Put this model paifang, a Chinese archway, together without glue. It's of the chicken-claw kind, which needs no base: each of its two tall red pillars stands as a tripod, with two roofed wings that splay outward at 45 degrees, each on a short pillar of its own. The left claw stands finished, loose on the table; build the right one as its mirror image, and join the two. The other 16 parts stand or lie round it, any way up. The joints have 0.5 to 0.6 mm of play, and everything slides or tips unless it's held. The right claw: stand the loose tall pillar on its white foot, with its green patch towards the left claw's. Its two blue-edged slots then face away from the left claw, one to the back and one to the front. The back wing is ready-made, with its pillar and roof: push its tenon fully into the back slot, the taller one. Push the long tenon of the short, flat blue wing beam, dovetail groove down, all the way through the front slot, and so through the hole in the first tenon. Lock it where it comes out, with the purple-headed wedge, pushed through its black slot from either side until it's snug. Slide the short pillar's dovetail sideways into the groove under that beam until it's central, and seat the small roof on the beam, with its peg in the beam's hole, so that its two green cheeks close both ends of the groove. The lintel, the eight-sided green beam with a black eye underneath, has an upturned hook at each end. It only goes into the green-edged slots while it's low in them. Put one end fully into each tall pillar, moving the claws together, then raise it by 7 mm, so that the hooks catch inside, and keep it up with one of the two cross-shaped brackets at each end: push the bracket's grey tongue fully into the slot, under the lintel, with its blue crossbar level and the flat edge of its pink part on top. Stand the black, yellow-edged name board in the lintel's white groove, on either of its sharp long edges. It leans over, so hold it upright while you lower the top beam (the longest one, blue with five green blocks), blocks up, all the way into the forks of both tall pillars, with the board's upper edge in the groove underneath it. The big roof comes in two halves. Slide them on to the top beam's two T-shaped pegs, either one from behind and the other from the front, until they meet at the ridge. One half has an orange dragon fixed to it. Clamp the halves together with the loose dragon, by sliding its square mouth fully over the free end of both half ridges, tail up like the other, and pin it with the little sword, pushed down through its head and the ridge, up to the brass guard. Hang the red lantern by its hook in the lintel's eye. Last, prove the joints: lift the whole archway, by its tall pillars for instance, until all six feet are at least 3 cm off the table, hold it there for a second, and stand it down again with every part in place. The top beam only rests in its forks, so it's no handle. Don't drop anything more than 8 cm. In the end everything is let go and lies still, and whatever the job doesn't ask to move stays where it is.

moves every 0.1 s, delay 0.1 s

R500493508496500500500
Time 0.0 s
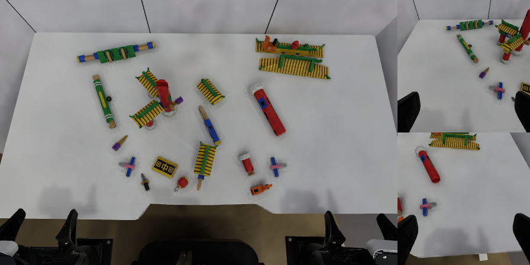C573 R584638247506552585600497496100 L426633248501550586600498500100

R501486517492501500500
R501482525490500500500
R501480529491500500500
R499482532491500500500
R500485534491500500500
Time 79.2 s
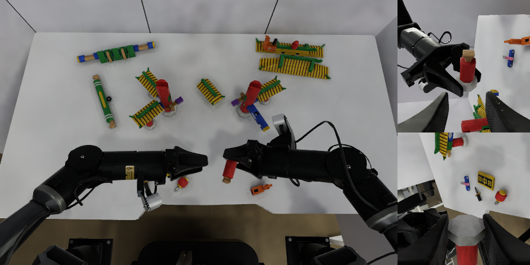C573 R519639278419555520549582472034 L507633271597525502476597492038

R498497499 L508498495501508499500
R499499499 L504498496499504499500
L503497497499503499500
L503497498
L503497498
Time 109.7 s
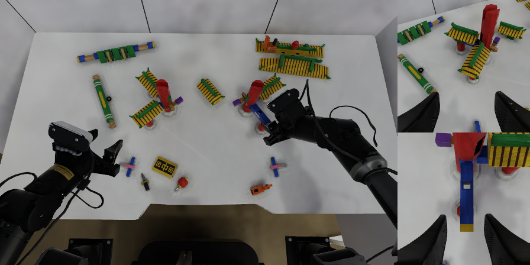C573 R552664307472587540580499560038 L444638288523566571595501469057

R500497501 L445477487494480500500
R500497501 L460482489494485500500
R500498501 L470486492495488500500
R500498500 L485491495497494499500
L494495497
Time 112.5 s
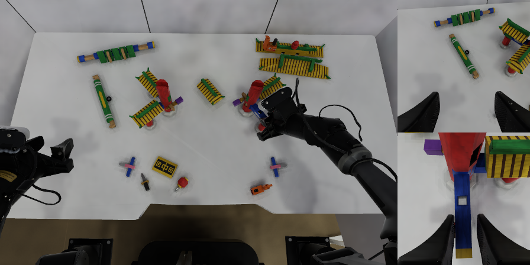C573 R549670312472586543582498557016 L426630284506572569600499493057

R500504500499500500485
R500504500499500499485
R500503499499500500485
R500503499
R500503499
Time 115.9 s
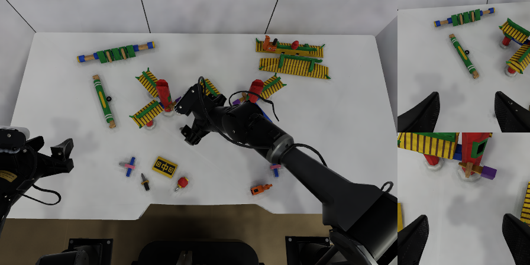C573 R495662313456584533560500580077 L426630284506572569600499493057

R543520558497522497500
R550517549497519497500
R542512534498514498500
R533509525499510498500
R520506515499506499500
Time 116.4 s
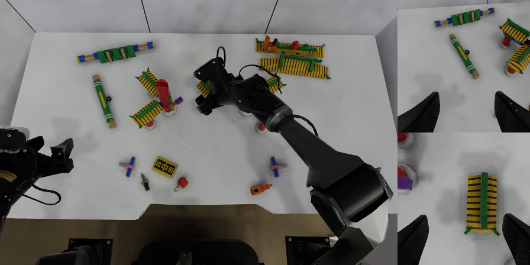C573 R512668331468586539578501562077 L426630284506572569600499493057

R510503508500503499500
R504502504
R502502503
R502501503
R501501503
R501501503
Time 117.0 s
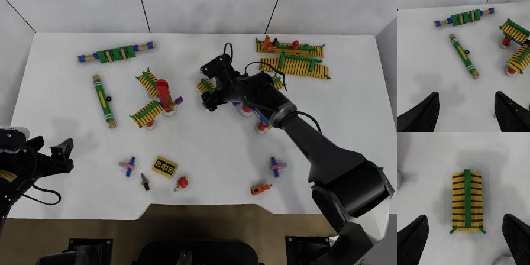C573 R514669333469587539579500561077 L426630284506572569600499493057

R501501502
hold
hold
hold
R498509504
R495517509500501501500
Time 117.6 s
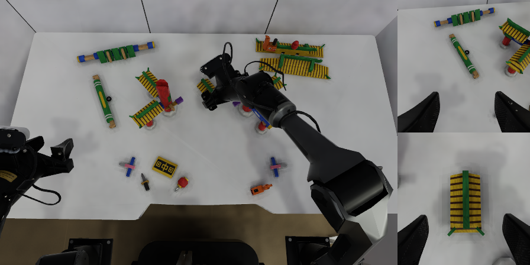C573 R514670333470587540580500561077 L426630284506572569600499493057

R492523511
R489524513
R488522514
R488521514
R491515511
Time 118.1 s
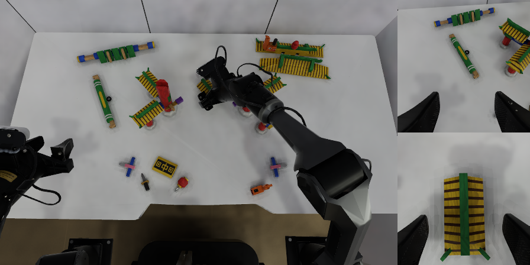C573 R512680337471587539580501560077 L426630284506572569600499493057

R492510508
R494504505
R495500504
R495498502
R496497502
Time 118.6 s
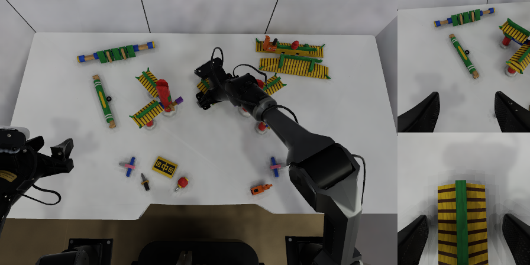C573 R511684340471587539580501559077 L426630284506572569600499493057

R496498501501499501460
R496498501501499501460
R496498501501499501460
R497499501501500501460
R498499500501500500460
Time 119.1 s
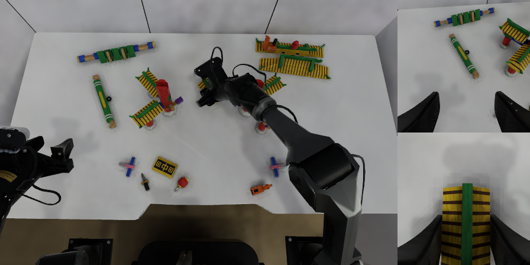C573 R510684340470587540580500560043 L426630284506572569600499493057

R499499500500500500460
R500500500500500500460
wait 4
R501491500
R500483501500499499490
R494485483498496498490 L509504502499500498500
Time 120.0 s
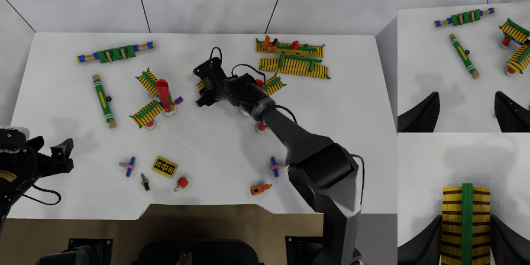C573 R509683340470587540580500560043 L426630284506572569600499493057

R488489464497493498490 L519508504497500495500
R482492442495489497490 L535515508494500490506
R480493429494486496490 L546520512493500486506
R483491423495483496490 L559526516491499482505
R488489421495483497490 L567529517489499480500
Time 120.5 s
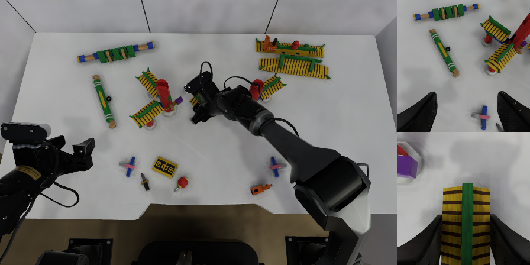C573 R504680322469590531572501569043 L439633286516574565599487491063

R495488421496482498490 L572532517488499479500
R500486421496482498490 L572532517487499478500
R514482427498484499490 L574530518488499478500
R526479433499486501490 L575527518489499477500
R547478461501495502490 L575525519489499477505
